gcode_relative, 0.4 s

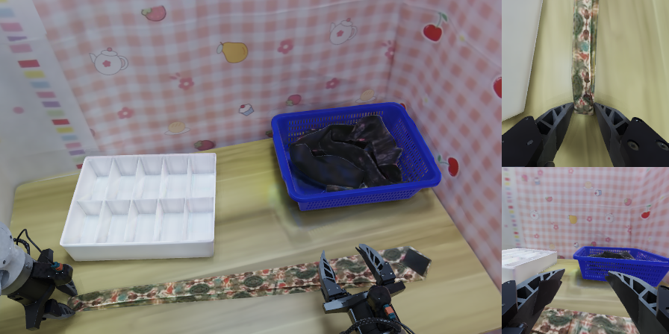R 377 -215 117, 100 -1 0, -1 -100 0, 70. L 472 319 12, -3 -26 -96, -99 13 0, 31. Camera 96 47 800, 61 -17 -78, -27 -96 0

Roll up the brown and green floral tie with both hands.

T1 G91 G1 X-0.3 Y-0.2 Z-0.1 A29.6 B0.0 C0.4 S69.5
T2 G91 G1 X-5.6 Y-37.0 Z42.3 A-3.1 B0.5 C0.7 S20.8
